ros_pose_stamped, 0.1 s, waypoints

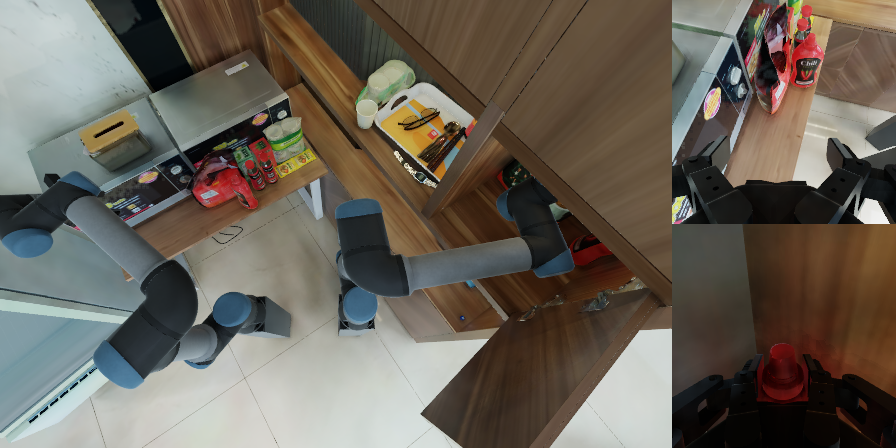R 104 -843 655, -32 -88 -35, -94 34 1, 34. L 307 562 428, 45 -43 -79, -70 -72 -1, 85. Camera -135 -132 1312, 37 -1 -93, -3 -100 0
right_pose: {position: {x: 0.1040, y: -0.8430, z: 0.6548}, orientation: {x: 0.474, y: -0.672, z: 0.324, w: 0.467}}
right_gripper: {position: 0.0342}
left_pose: {position: {x: 0.3067, y: 0.5623, z: 0.4281}, orientation: {x: 0.876, y: -0.356, z: 0.303, w: 0.120}}
left_gripper: {position: 0.0849}

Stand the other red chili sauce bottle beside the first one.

right_pose: {position: {x: 0.0889, y: -0.7925, z: 0.6609}, orientation: {x: 0.474, y: -0.669, z: 0.328, w: 0.468}}
right_gripper: {position: 0.0000}
left_pose: {position: {x: 0.3069, y: 0.5623, z: 0.4288}, orientation: {x: 0.877, y: -0.356, z: 0.298, w: 0.120}}
